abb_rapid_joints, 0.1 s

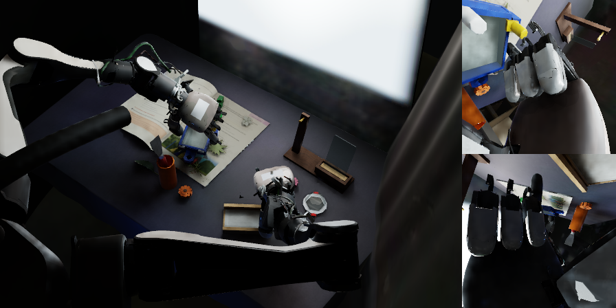R joints -50 -56 54 19 30 -91, 383 -158 53, -20 31 -93, -84 -54 0, 94, tips 16 130 75, 18 8 85, 9 71 10, 26 66 -2, 39 65 -17. L joints 33 -69 88 88 -42 12, 474 134 60, -31 -5 -95, 34 -94 -6, 77, tips 35 -115 79, 31 -9 84, 25 -66 19, 40 -65 2, 52 -63 -12. Camera -208 -462 1119, 51 36 -79, 58 -82 0
T_ROB_R: MoveAbsJ [-49.8,-56.4,54.2,18.7,29.8,-90.5], vmax, fine, tool0;
T_ROB_R: g_MoveTo 94.0;
T_ROB_R: Set_thumb [16.3,129.8,74.8];
T_ROB_R: Set_index [17.9,7.9,84.9];
T_ROB_R: Set_middle [9.2,71.0,9.9];
T_ROB_R: Set_ring [25.7,65.6,-2.2];
T_ROB_R: Set_little [39.0,65.4,-17.2];
T_ROB_L: MoveAbsJ [32.5,-68.6,88.0,88.4,-42.4,12.4], vmax, fine, tool0;
T_ROB_L: g_MoveTo 77.4;
T_ROB_L: Set_thumb [34.6,-115.2,79.4];
T_ROB_L: Set_index [30.6,-9.5,84.2];
T_ROB_L: Set_middle [25.4,-66.2,18.8];
T_ROB_L: Set_ring [39.5,-65.0,2.1];
T_ROB_L: Set_little [52.3,-62.8,-11.8];

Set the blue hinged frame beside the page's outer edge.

T_ROB_R: MoveAbsJ [-50.6,-56.4,54.6,17.5,30.7,-89.3], vmax, fine, tool0;
T_ROB_L: MoveAbsJ [30.6,-69.6,81.0,87.0,-26.1,8.5], vmax, fine, tool0;
T_ROB_L: g_MoveTo 33.0;
